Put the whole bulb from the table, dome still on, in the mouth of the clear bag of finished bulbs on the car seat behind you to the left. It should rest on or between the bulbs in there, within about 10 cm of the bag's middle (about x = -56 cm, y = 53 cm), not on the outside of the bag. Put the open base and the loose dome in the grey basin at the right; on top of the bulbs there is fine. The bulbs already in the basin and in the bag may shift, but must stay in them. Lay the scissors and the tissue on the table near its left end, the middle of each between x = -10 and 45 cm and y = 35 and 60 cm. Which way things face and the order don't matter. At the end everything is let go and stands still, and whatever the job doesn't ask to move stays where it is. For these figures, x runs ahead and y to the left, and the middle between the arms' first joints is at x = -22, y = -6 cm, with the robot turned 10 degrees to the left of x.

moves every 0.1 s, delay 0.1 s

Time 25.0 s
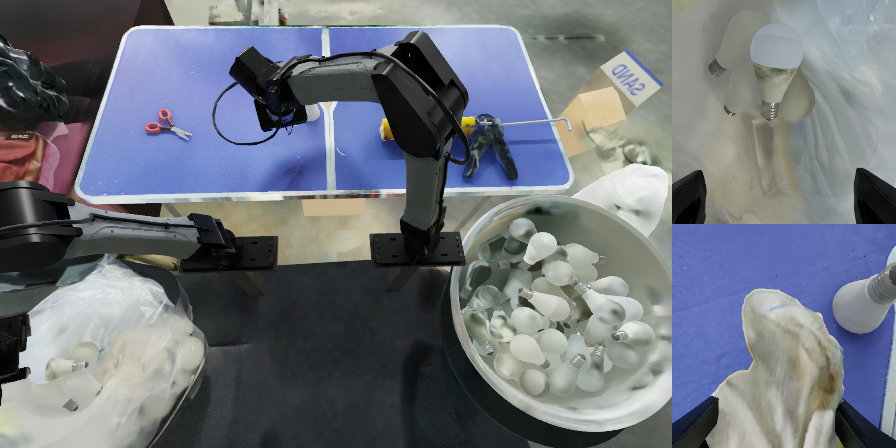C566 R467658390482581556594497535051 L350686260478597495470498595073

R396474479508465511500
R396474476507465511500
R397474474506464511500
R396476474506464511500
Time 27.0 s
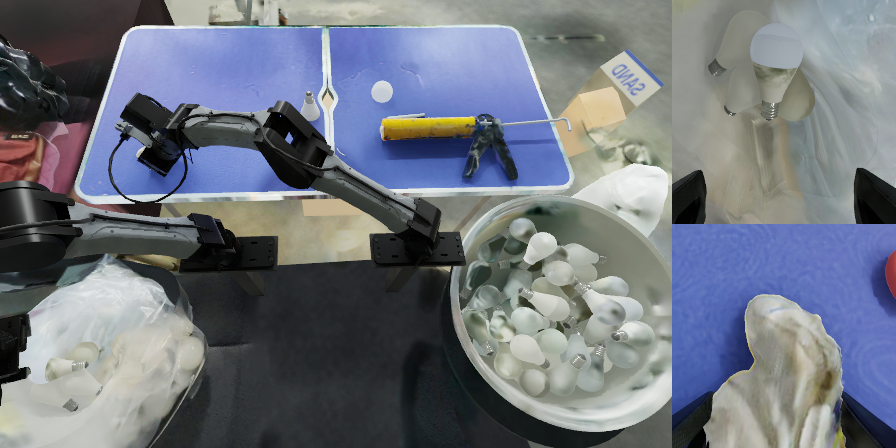C566 R391681375438575524536499593073 L350686260478597495470498595073

R490493493501498504500
R493493495501498503500
R496493498
R498494503
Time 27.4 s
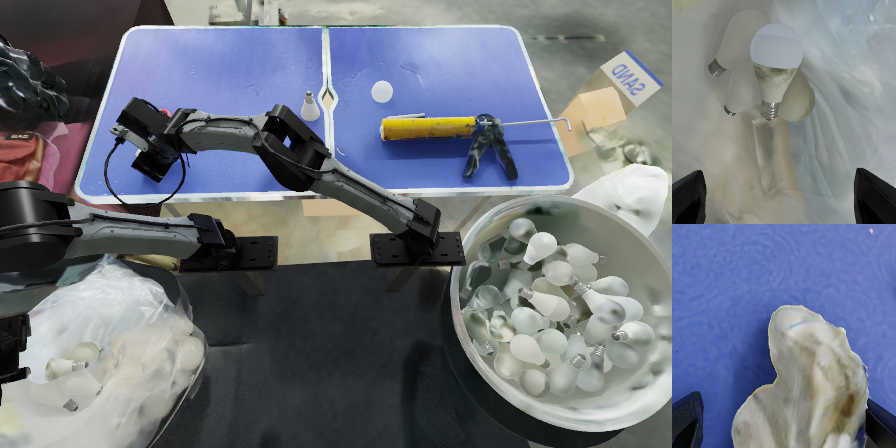C566 R389680372436573523534500594073 L350686260478597495470498595073

R499494504
R500495504
R500495503
R500496503
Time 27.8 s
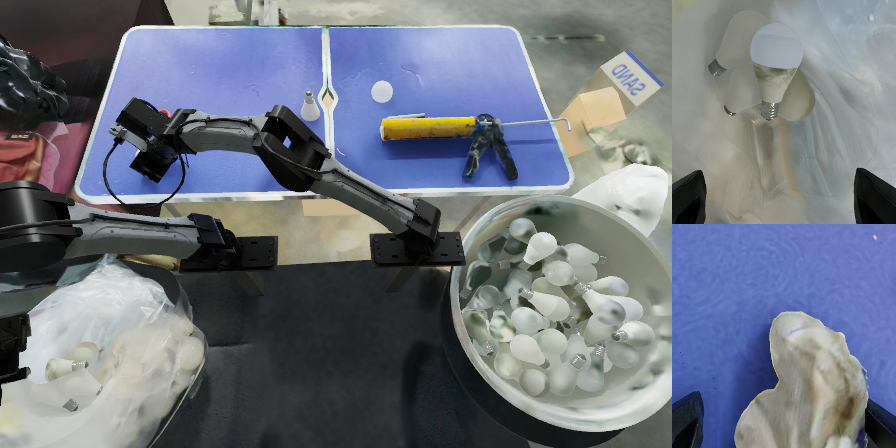C566 R388680372436573523533500594074 L350686260478597495470498595073

R500496502
R500496501
R500496501
R500496501
R500497501
R500497501
R500496501
R500497501
R500497501
R500497501
R500497501
R500497501
R500497501
R500497501
R500497501
R500497501
R500497500
R500497500
R500497500
R500498500
R504489499499502499500
R507480498498504498500
R519461497496507495500
R528445497494511494500
R543437505493514492483
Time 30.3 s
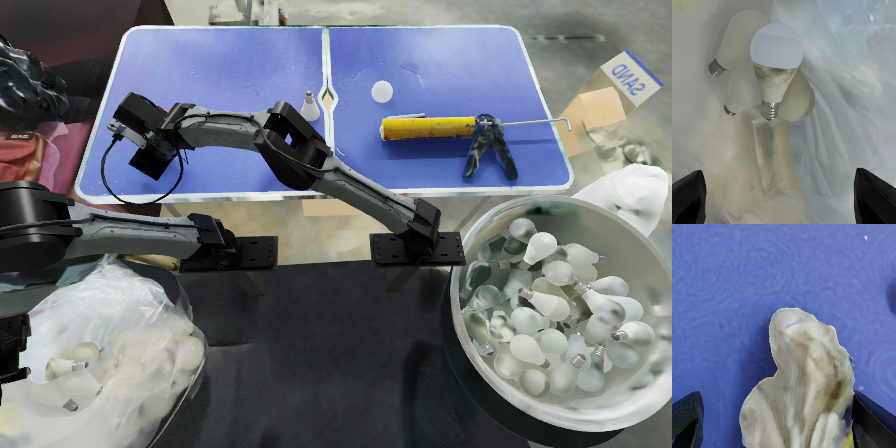C566 R392673372439576523536501593074 L350686260478597495470498595073

R555437512493516491483
R568458525492518489490
R578483533490519485500
R582508539489518483500
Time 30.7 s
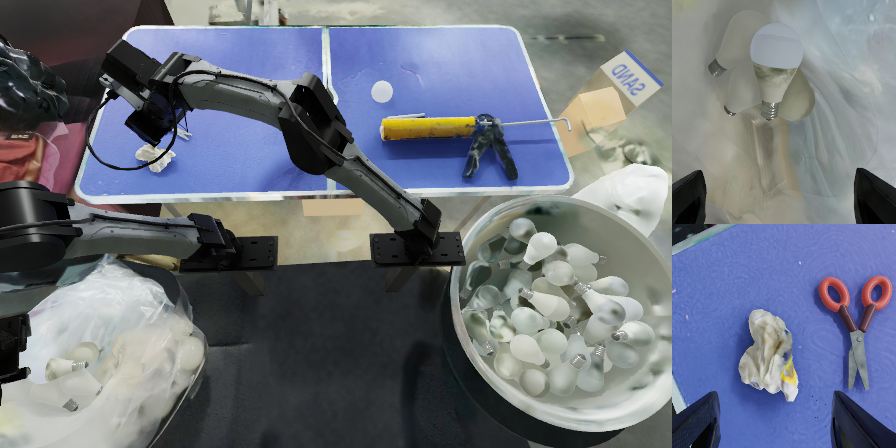C566 R408649378444578527549505587057 L350686260478597495470498595073

R581521539488517482500
R580524535488516483500
R577517532488515485500
R576511528489514487500
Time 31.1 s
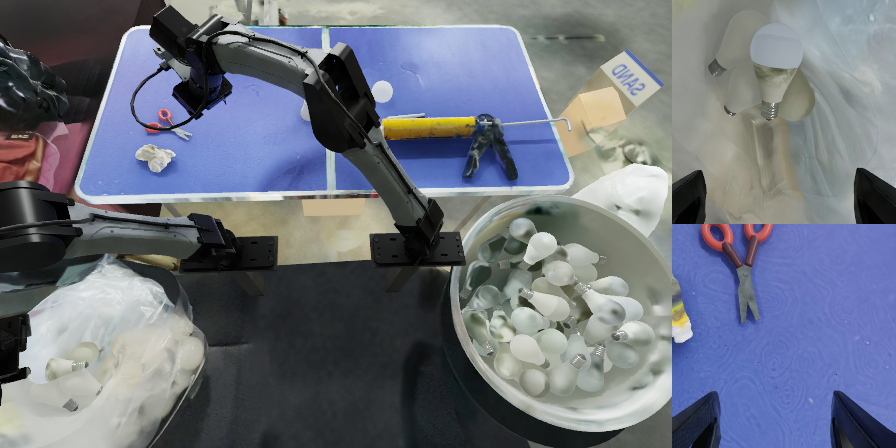C566 R433652394462588528565504576057 L350686260478597495470498595073

R575507526489514488500
R577508523489514488500
R577509521488513487500
R578514519487513487500
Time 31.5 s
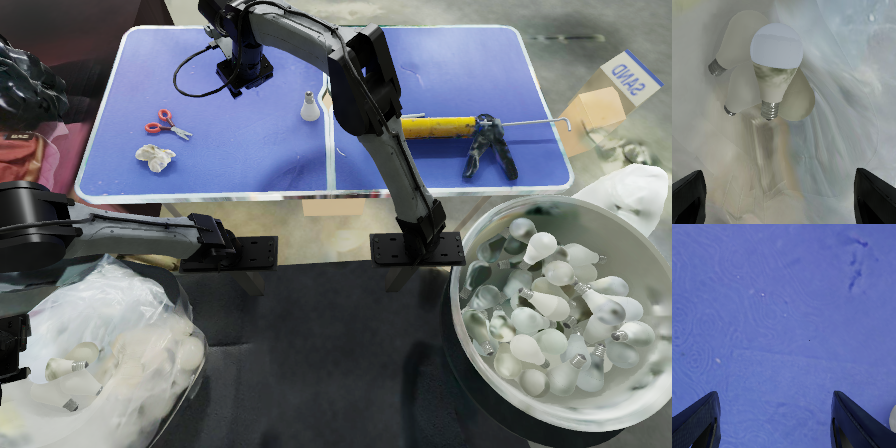C566 R456651407474592528578503563057 L350686260478597495470498595073

R579516518487512486500
R574521515488508488500
R568524512490505490500
R551524504492501493500
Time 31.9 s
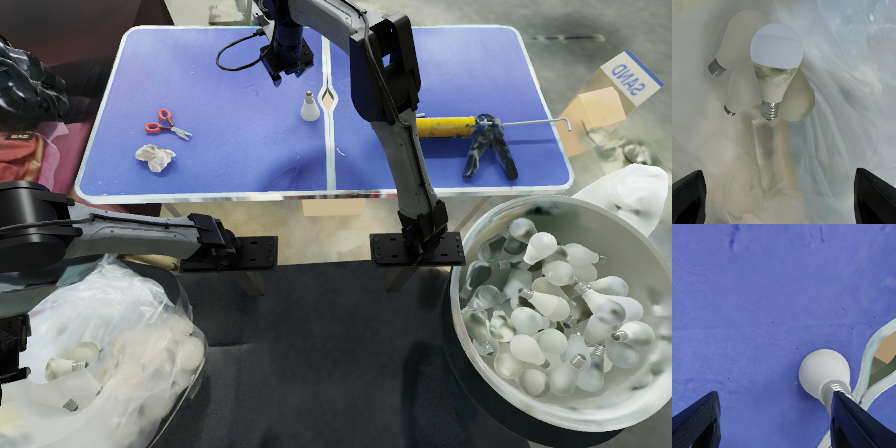C566 R480655417486596523586500551057 L350686260478597495470498595073

R535520500494499495500
R515512497496497498500
R502506495497496499500
R498504493497497500500
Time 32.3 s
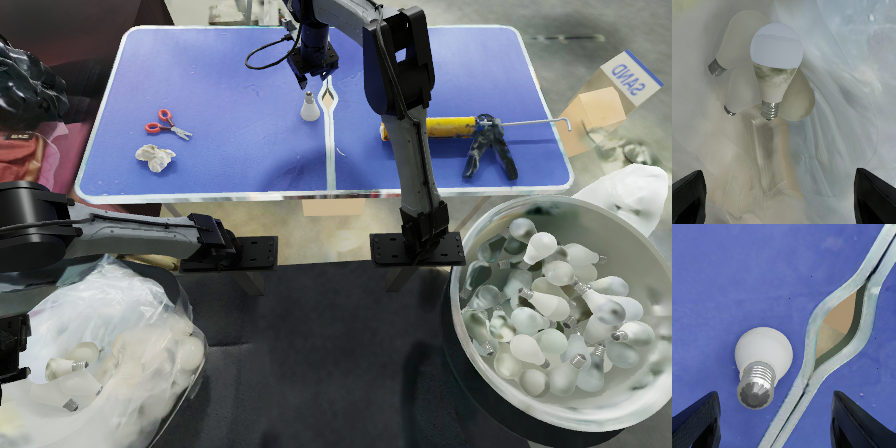C566 R490659419489597520587499550057 L350686260478597495470498595073

R499504492497498499500
R499504492497498499500
R499505492497498499500
R500504493497499499500
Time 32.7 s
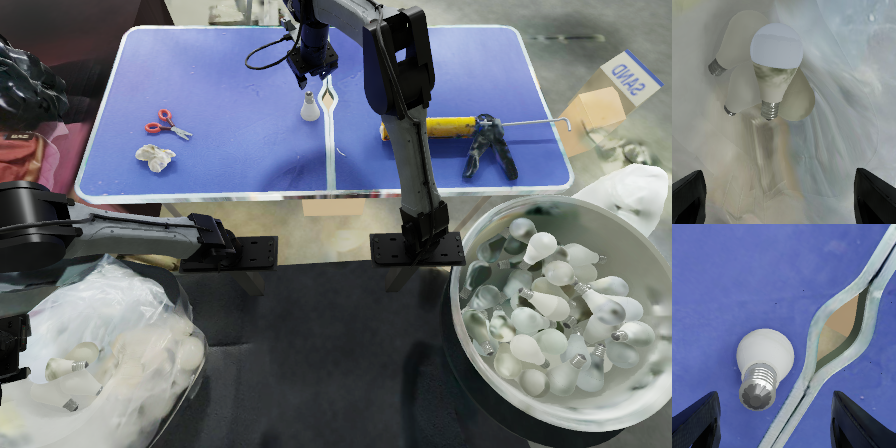C566 R489659419489597520586500551057 L350686260478597495470498595073

R500504493497499499500
R500504494
R500504495
R501503496
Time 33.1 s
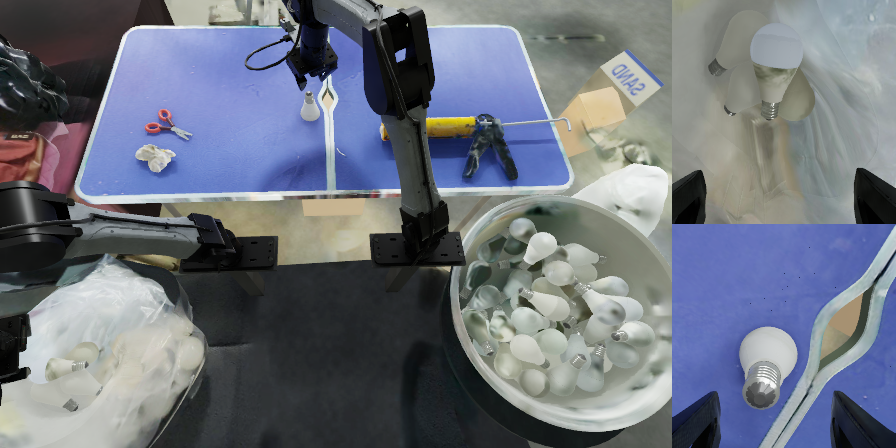C566 R489659418489598519586500552057 L350686260478597495470498595073

R501502498
hold
hold
hold
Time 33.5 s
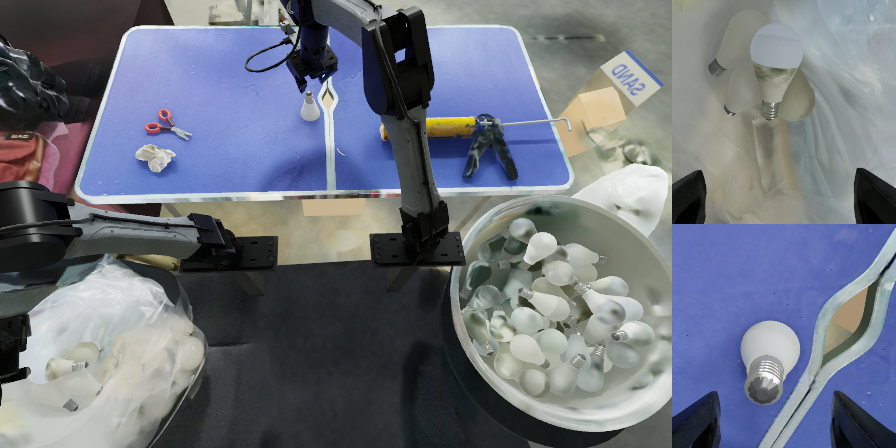C566 R489660417489598518585500552057 L350686260478597495470498595073

R500507499
R499514498
R498523497
R495525500502499501500
R494522504504499502500
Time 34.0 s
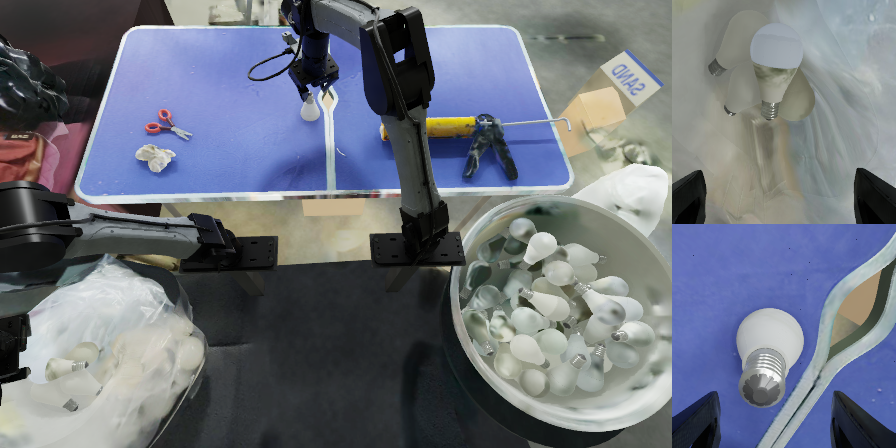C566 R490668414491599514585500553057 L350686260478597495470498595073

R493517507504500502500
R493509509505500503500
R494504509504500502500
R496503506503500501500
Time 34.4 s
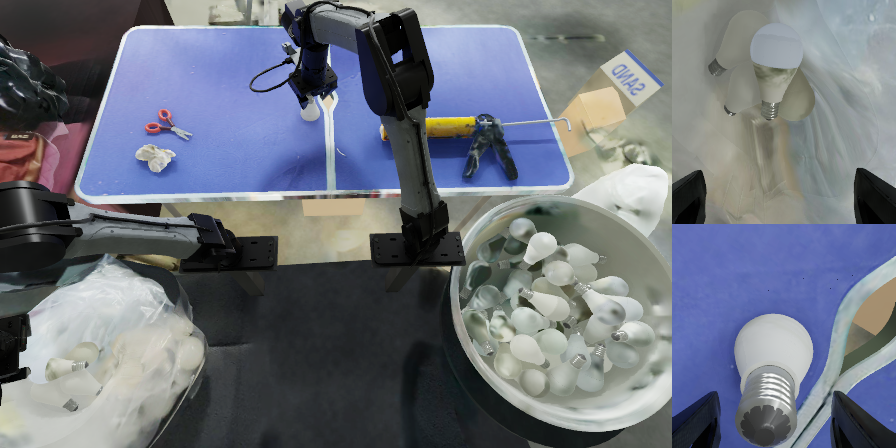C566 R489671415490598516585500553057 L350686260478597495470498595073

R497502505
R497502505502500501495
R498502504502500501495
R499502503501500500492
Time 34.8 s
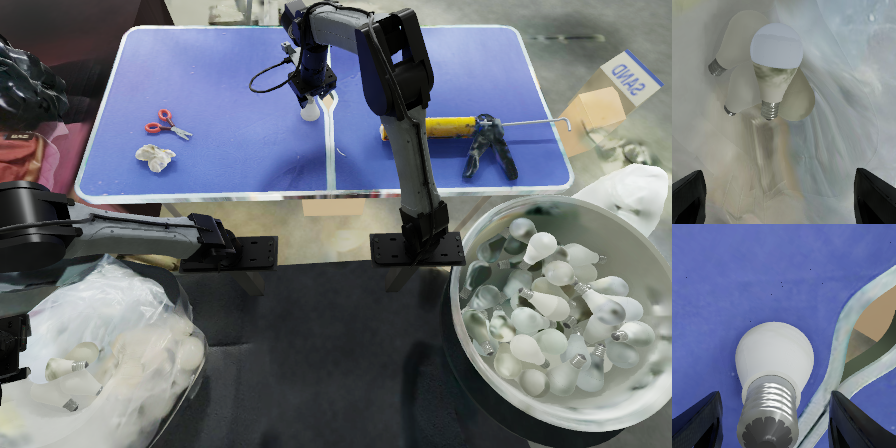C566 R489671415489598517585500553052 L350686260478597495470498595073

R500502502500500500492
R500502501500500500492
R500501501500500500492
R500501501500500500492
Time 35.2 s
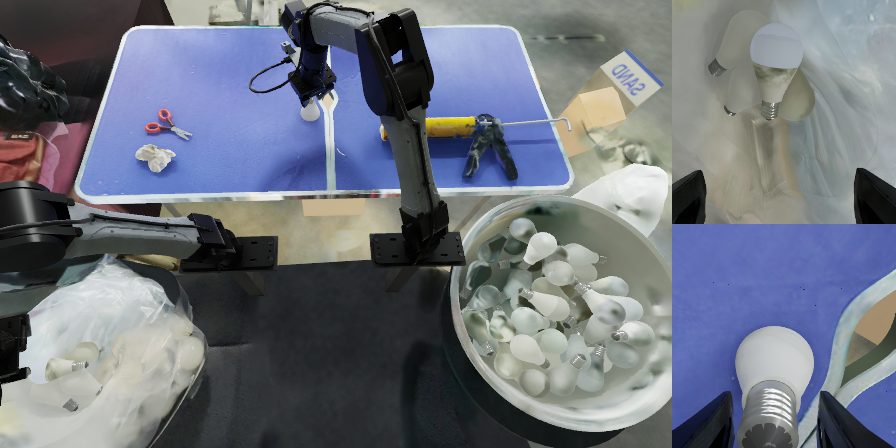C566 R489671416489598518585500553039 L350686260478597495470498595073

R501502500500500499492
R501502500500500499492
R500502500500500500492
R500501500500500500492
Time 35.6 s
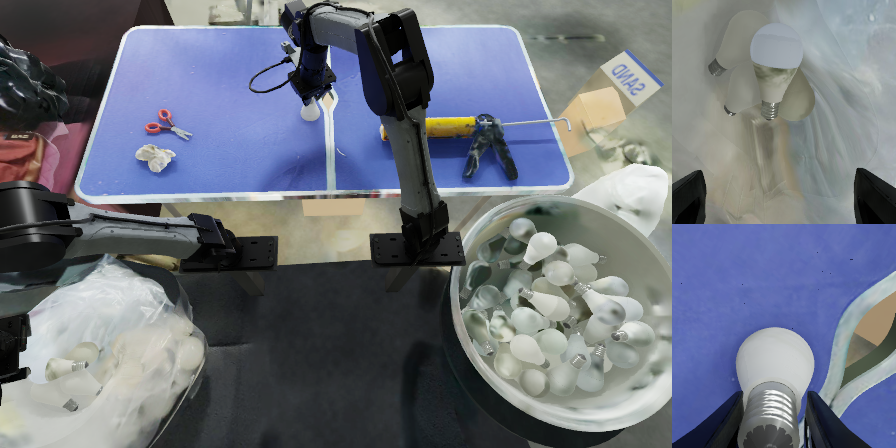C566 R489671416489598518585500553030 L350686260478597495470498595073

R500502500499500500492
R501502500499500499495
R501501500499500499495
R501501500499500499506
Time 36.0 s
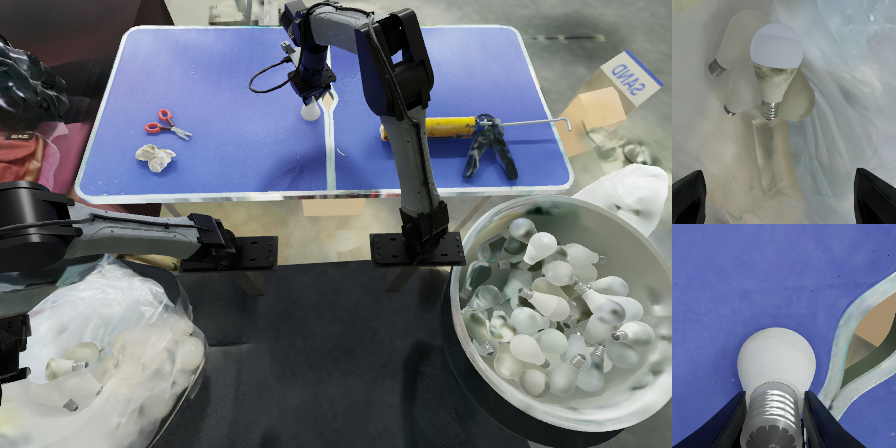C566 R488671416489598518585500553029 L350686260478597495470498595073

hold
hold
hold
R500490500500504500500
R501479500500507500500
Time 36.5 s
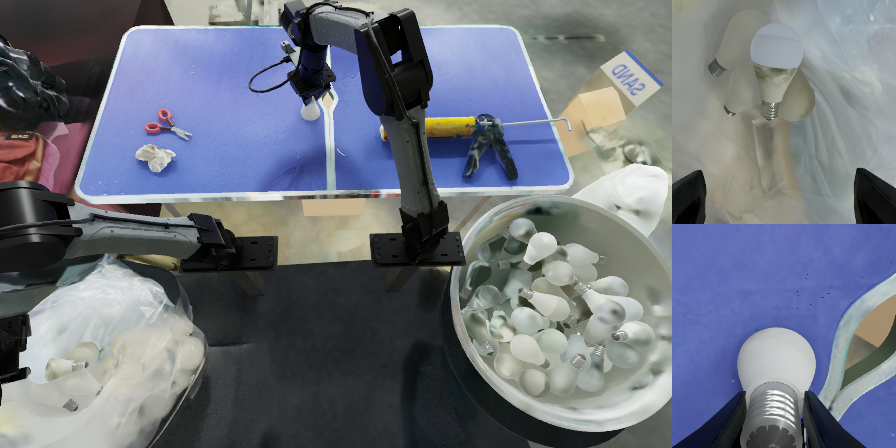C566 R488670416489598517585500553029 L350686260478597495470498595073

R512458499501514500500
R524442497501521500500
R549440492501527500500
R569438489502530500500
